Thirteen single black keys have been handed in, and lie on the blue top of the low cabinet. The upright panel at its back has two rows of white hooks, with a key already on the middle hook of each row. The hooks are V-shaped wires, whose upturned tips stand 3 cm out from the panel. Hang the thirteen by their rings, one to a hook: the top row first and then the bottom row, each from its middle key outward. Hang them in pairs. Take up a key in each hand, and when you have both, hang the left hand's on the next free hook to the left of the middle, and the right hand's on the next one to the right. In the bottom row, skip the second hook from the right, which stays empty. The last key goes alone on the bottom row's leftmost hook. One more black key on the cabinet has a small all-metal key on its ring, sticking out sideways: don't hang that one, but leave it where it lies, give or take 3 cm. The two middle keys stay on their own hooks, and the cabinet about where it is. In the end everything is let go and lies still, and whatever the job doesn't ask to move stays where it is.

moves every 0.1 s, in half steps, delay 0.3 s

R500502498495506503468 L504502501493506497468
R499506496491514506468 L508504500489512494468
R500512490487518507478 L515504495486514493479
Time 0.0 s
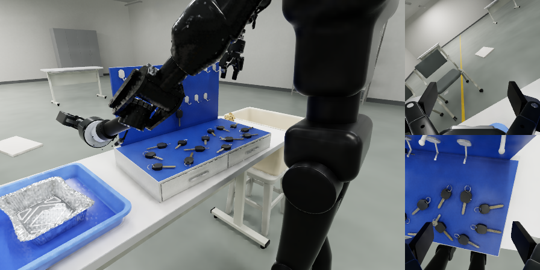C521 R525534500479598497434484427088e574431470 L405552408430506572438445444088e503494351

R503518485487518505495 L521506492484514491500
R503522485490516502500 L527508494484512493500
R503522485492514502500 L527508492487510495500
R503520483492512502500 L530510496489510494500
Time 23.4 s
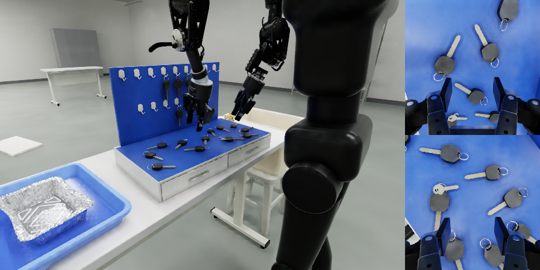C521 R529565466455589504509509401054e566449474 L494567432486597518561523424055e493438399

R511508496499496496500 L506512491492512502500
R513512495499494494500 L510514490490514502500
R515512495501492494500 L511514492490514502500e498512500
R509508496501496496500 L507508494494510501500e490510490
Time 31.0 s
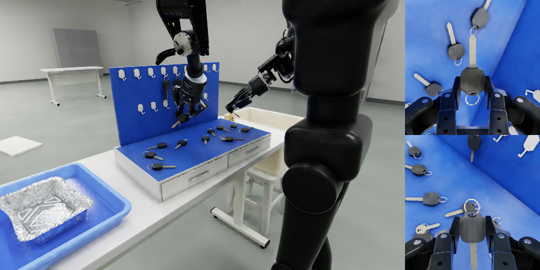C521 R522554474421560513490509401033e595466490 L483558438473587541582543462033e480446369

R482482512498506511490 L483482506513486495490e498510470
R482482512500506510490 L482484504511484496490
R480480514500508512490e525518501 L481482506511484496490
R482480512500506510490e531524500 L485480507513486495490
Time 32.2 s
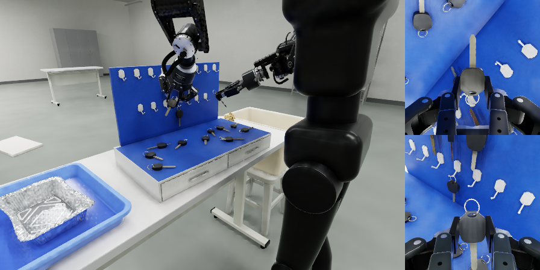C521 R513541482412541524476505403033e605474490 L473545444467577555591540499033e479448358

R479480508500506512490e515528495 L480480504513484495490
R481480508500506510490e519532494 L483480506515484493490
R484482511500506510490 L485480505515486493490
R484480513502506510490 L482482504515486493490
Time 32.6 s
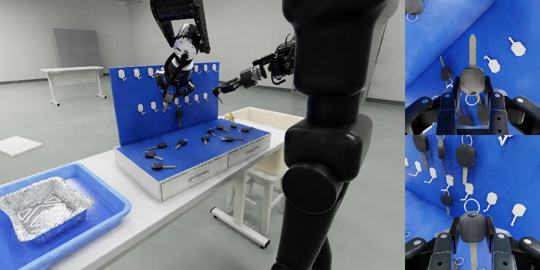C521 R509537484410534528471504404033e606477490 L470541445464573559592536512033e479451355

R482480510500506512490 L483480506515484495490
R481478508500506512490e513532491 L483482506517484494490e505522483
R484480510500506512490e520542488 L487482507519486492490e506524480
R486482511500508512490 L484488499516484490490
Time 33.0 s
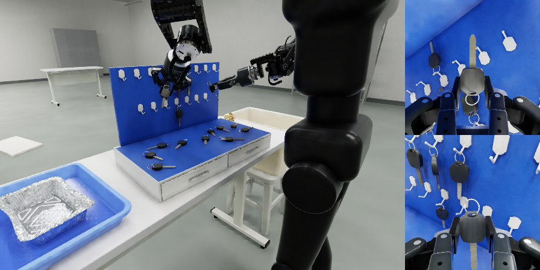C521 R507533487409527533467502406033e608481488 L466537447461567562592530526033e480453353

R484482510502506512490 L482486500518482490490
R483482508501506514490 L484480503520482490490
R484480510503508516490e515556472 L486484503522480489490
R486480509503510516490e515562466 L489484504524480489490
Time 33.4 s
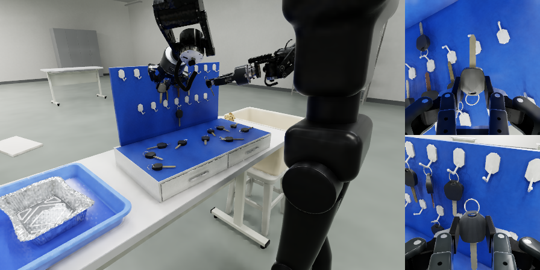C521 R504528489409519537463501407033e611489486 L463532449458561567590519539033e481457351

R489486508502510518490 L495490503524482489490e514544489
R491486508504510520490 L495494503522484489490e516548487
R495494505502506510490e507540472 L499508494511490492490
L501510494
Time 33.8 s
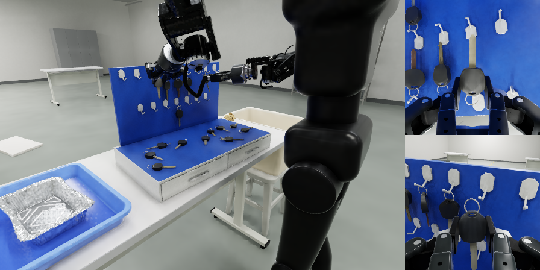C521 R502523491410506543457499410033e613498481 L461527451452551572585505553033e482462350

hold
R497500496
R497498496
hold
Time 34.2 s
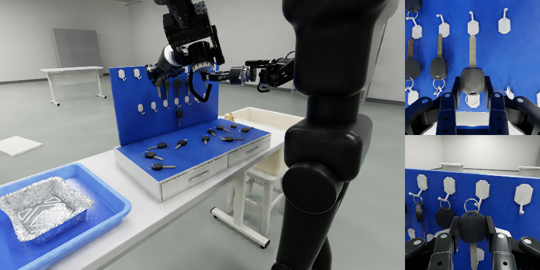C521 R502522492411502545455498411033e614503477 L461528450451550572582499557033e483466348

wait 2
R496500501 L499500504
R495502505 L497502507
R492504510 L494504511
R490504512e501520484 L493504516
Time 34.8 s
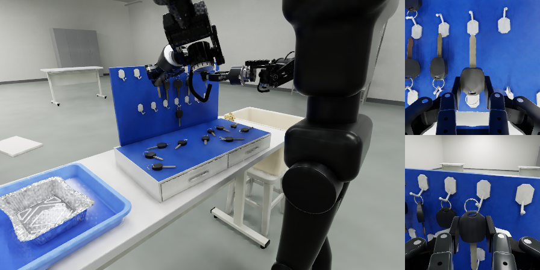C521 R501522492411502545455498411033e613503477 L460528450451550572582499557033e483466349

R488504513e502524481 L496504519e506520501
R493510516 L495504517e508522498
R493510514 L496512511
R492512512 L496514509
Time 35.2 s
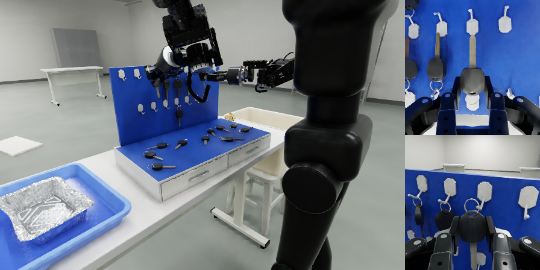C521 R499523494410501545455498411033e613505476 L459528453451549572582500557033e484468350

R494510509 L495514507
R493510507 L495512507
R495508505e498514488 L497508505500500500514
R497506505e500512488 L499506504500500500509
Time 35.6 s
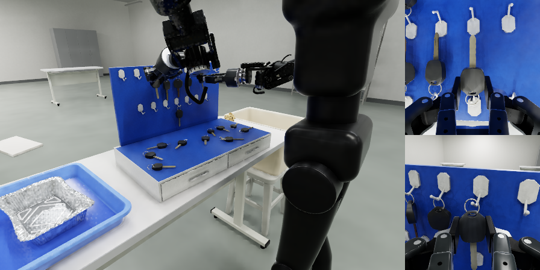C521 R498525496411502545455498411033e612507474 L458530455451550572582499557033e485470351

R501506504500502500514 L500504502500500500506e507512494
R502504502500502500510 Le507510493
R502502502500502500507 L504508497
L504506499
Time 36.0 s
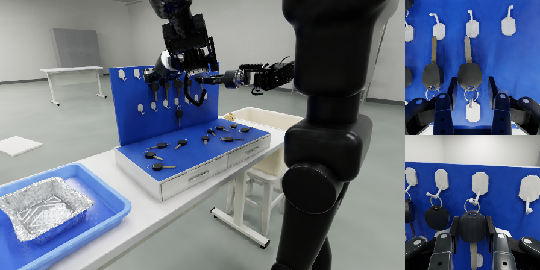C521 R497526496411501545455498411034e611508473 L456531456450549572582500557041e485471351

hold
hold
R506500499 L503498495
R511496496 L508496490
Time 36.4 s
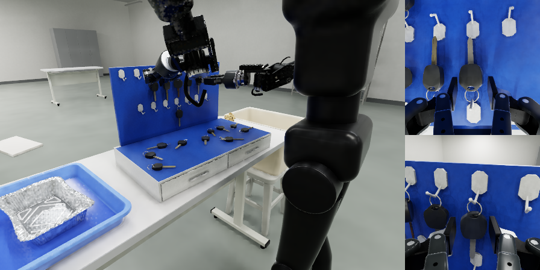C521 R497526496411501545455498411042e612509473 L457532455451549571582499557041e486472350

R518494490 L512494481
R524494489 L514494477
R522498489503492487500 L511500473496498493500
R519504492505486474500 L508506472493496485500e504492471
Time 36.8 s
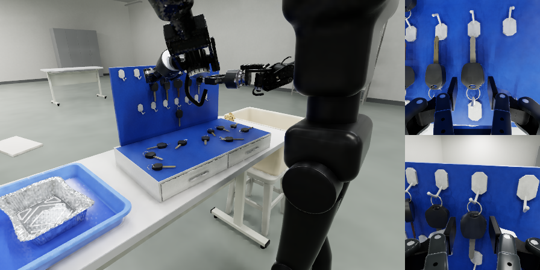C521 R499525495411501546454498411042e613507474 L459531454451549572582499557041e486472349

R516504497508482472500 L503510475493494485500e505494473
R513508495510480471500 L503520475491494487500
R516514497510480471516 L501524477492496489515
R516514499510480471516 L496520480494496491515
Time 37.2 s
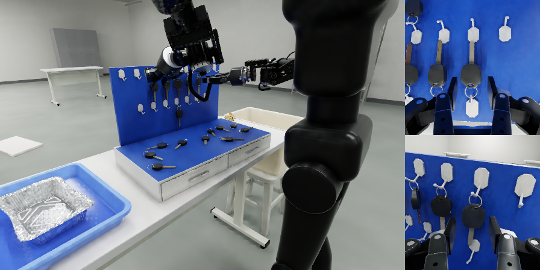C521 R502526493409513538462506408042e618502477 L460531449453555569581495559041e486470345

R516518501511482473510 L496520482494498491510
R516518501512484477500 L498522482494498491500
R516522499510484480500 L496520480494496493500
R516522499508486480500 L494522481494496493500
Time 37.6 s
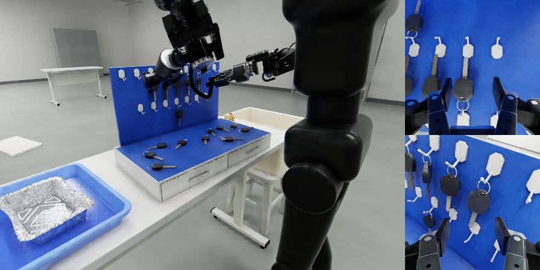C521 R504530492408529527478519404057e621494482 L460536446456562565579492561056e486469343

R517524503508486480500 L494524483494496493500
R515524503508486480500 L494524483495496495500
R516524507510488482500e491468514 L496522482494498493500e506506489
R515524505509488482500e491468514 L496524482494498493500
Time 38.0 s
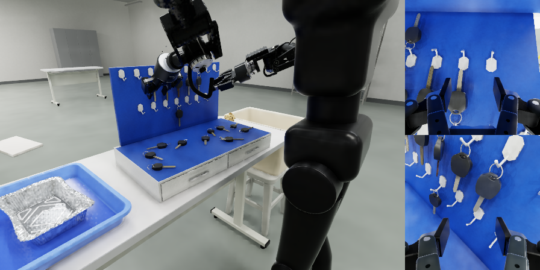C521 R506535490411541519492526404057e621488484 L459540442458567561577490563056e486469342

R517524503509486482500 L495526476493496493500
R517522505509486484500 L496528478493496493500
R517524505509488484500 L496524482495498495500
R518524507507488484500 L494524483495498495500
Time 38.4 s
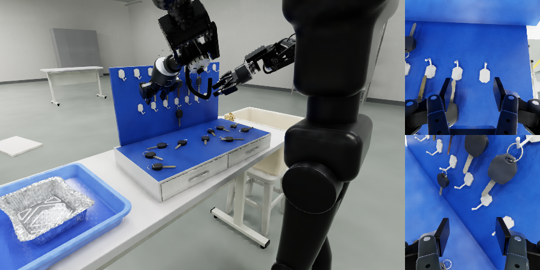C521 R508541490415552513505532405057e620484486 L459545439460571558575489565056e487469341

R517524503507488484500 L496524480494498493500
R518524507507488484500e484472510 L496524480494496493500
R517524503507488484500e480470510 L494524481493496493500
R516520507509488484500 L496524482493498493500
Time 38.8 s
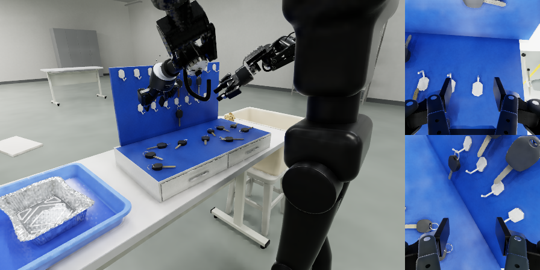C521 R511546490421560508518535408057e618481487 L458550436463575555574488567056e487469340

R517522505507488484500 L497520484495498495500
R515524503507488484500 L494520483495496495500
R517524503507486484500 L496524482493496493500
R516522501505486485500e473476508 L496524482493498493500
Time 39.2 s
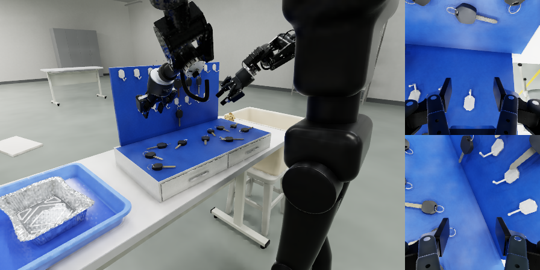C521 R514551489427569504530537412057e615477489 L457554433465579551572488569056e487469340

R517524503505488485500e469472508 L497522486494498493500
R515522503507486484500 L497520484495496495500
R515520501507486484500 L497520484493496495500
R517522503505486485500 L498524482493496493500
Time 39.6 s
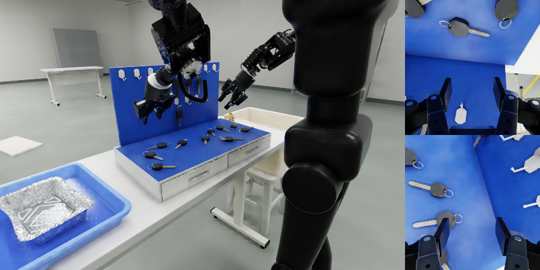C521 R517557489435576500542536417057e611474490 L457559429468583546569488571056e487470340

R517522503505486483500e466478503 L496522482493496493500
R517522503505486483500e460474502 L499520484493498493500
R515518503507484482500 L499520486493498493500
R517518503505486485500 L497518486493496493500
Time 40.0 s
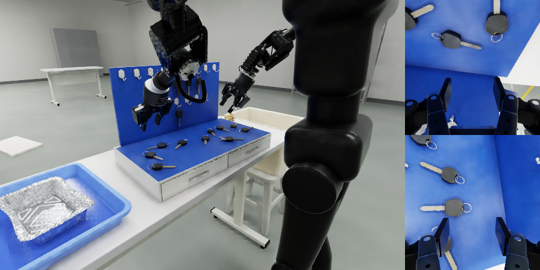C521 R521563488445583497554533422057e606472490 L456564425470587540567488574056e487470341

R511512502502490489500 L498512492495498495500
R511512502502492489500e467480497 L497510495495498495500
R511512502503490487500e458476496 L498512492493496495500
R509512504503488487500 L498512492493496495500
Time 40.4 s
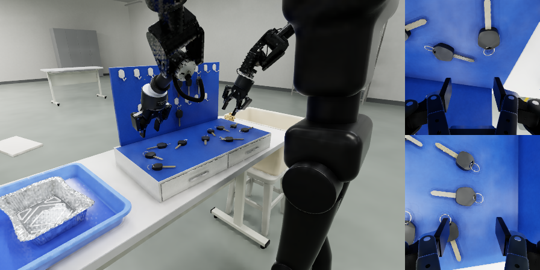C521 R524567488454589494564528429057e600469490 L456567422474590536565489575056e487470342

R505506503503494493500 L499506496
R507506503503494493500 L497506495498498498500
R511508502500492490500e466484493 L498508492495498497500
R509510502500490488500e459482490 L500510492493498495500
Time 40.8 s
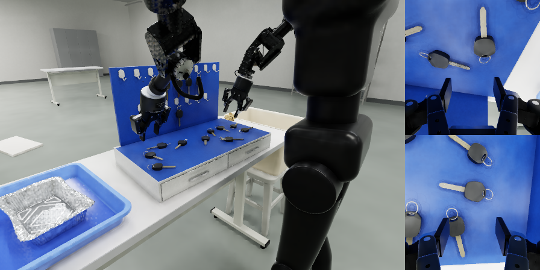C521 R526569487461592493570524433057e594466489 L456570421476592531563490577056e486470343

R507506507504490489500 L499508494493498497500
R505504503503494493500 L497506496
R506506501500494492500 L499506496495498497500e493492514
R507506503500494492500e469490490 L499506496495498495500e493490514
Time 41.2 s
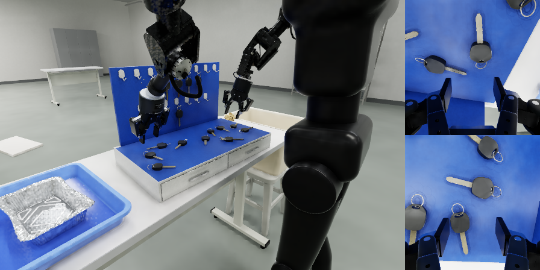C521 R527571487469595491576519438057e589464488 L456572419478594527562491578056e486470344

R505504503500494492500e467488488 L495500503495498497500
R503504505500494492500 L498502500
R503504504501494494500 L500504498496500499500
R504504501501496494500 L499504496495498497500
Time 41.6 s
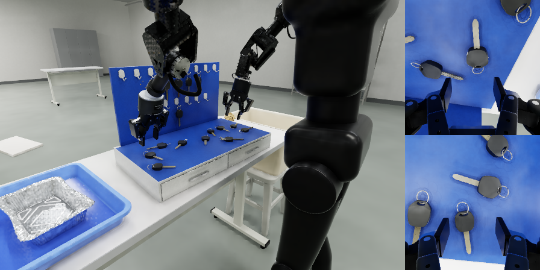C521 R529573487474596489579514441057e585464487 L456573418481595524560492580056e485470346

R506504501499496494500 L499504496
R502502502499496494500e476494491 L498502498498498498500
R505504503e475492489 L500502498e494492511
R503502504501496496500 L500502498496498499500e493490516
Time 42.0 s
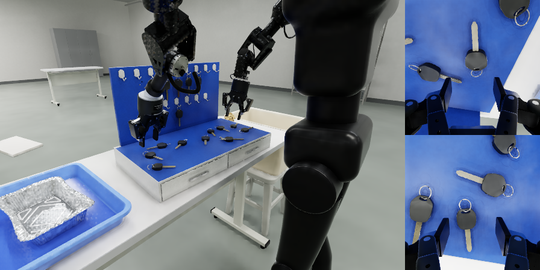C521 R529574487479597488582511443057e581464486 L456574418482596521559493580056e485469347

R503502504501496494500 L496500503495498497500
R500502502498494492500 L496502503493498497500
R502502502498494492500 L498504498493498497500
R503504504499496494500 L500502500493498495500
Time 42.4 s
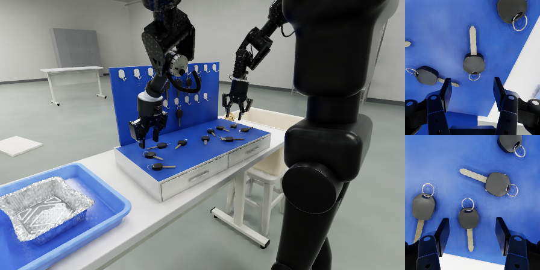C521 R530575486483598487583507445057e578464484 L456575417484597518558494581056e484469349

R504504501499496494500e474500485 L498502500493498495500
R504504501498496492500e470500484 L498502502495498497500
R501502506501496494500
R499500504 Le495488513
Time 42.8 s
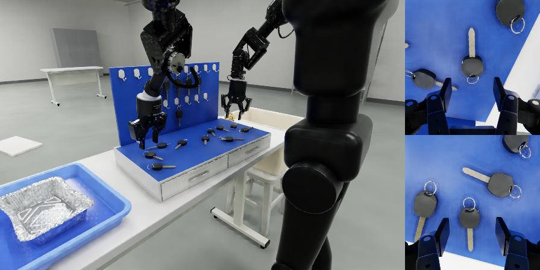C521 R530575486487598484585502448057e575465483 L456576417487598513556497583056e484469352

Le494488511
L493494506
hold
L503506493
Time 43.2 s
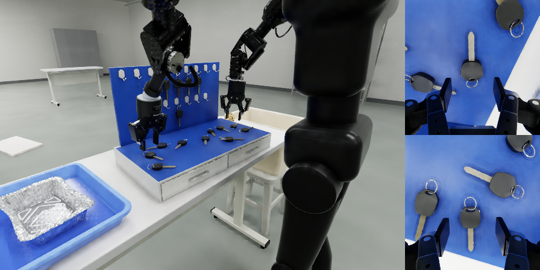C521 R530576486490598484586501449057e572465481 L456576417487599512556497583056e483468354

L501504496
hold
hold
hold
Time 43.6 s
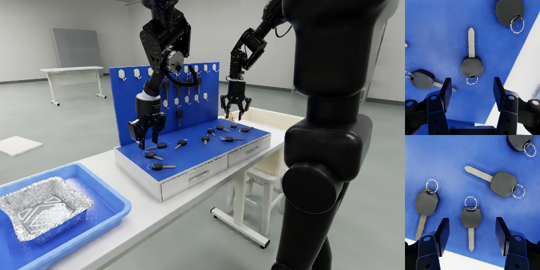C521 R530576486490598484586500449057e572465481 L456576417487599512556497583056e483468354

hold
R500510500 L500508500
R502518500 L500518500
R502526500 L502526500
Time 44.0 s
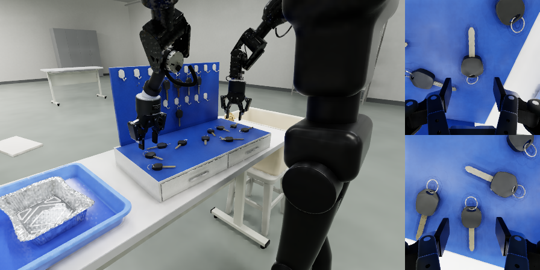C521 R531576486490598484586500449057e572466481 L456576417487598512556497583056e483468354

R500528502 L504528499
R500526502e483518487 L504526499
R500522502e483514487 L504524497
R501516504 L504518497e501502516
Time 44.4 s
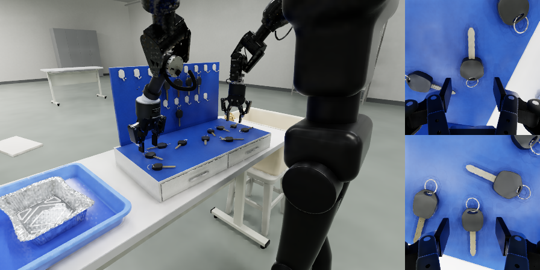C521 R531580486491598484586500449057e571468480 L456580417487598512556497583056e484470356

R498512502 L504514497e499500516
R498506500 L497502507
L499500504
R498502500502500502460 L500502500498500500462
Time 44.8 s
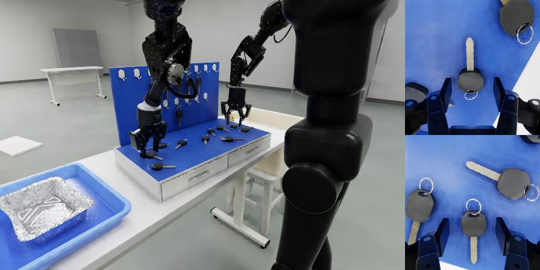C521 R531583486491598484586500449057e569471479 L456584416488599512556497583056e484471358

R498502500502500500460 L500500500498500500462
R498500500500500500470 L500500500500502500474
R496500503500500502488 L502500498500502500486
R500500500500500500488 L501500496498500500486
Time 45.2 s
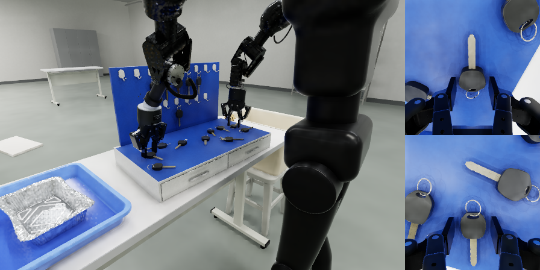C521 R531584486491598485586500449029e569472479 L456584417487598511556498583033e484471359

R502500500500500500488 L502502498498500500486
R500494500 L502494502
R498486502 L500486502
R498476502 L498478500
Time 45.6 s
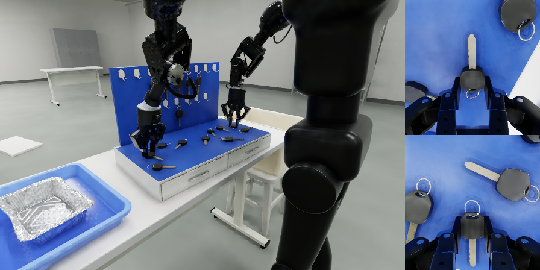C521 R531584486491598485586500449029e569471479 L456584417487599511556498583033e484471359

R500472502 L496472501
R496474503500508510490e503462504 L496472503511500506490
R495478503500516520490e517460511 L495472503523502512490
R499478504499518525490 L498478498525502513490
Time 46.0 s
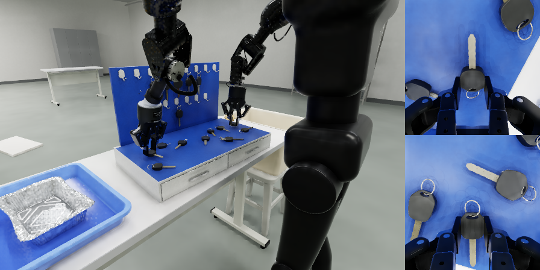C521 R531580486490598484586500449029e570468480 L457581417487599511556498583033e484469356

R496476503495522527490 L499480496526500515490e503496465
R493474504495522526490 L500480500524500516490
R491472504495520524490 L499476504521502514490
R486472503494518522490 L498476509519500512490
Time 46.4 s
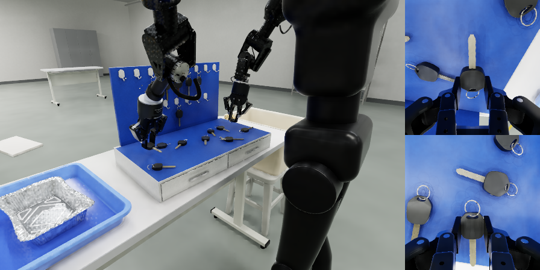C521 R529575488471595486577514438029e575462482 L455575419478593529558489581033e484468350

R487472505494520522490 L499480504515500513490
R484472503494518520490 L502478508515500511490
R489474504493518518490 L502478508512500510490
R487472505493516518490 L498476509513500512490
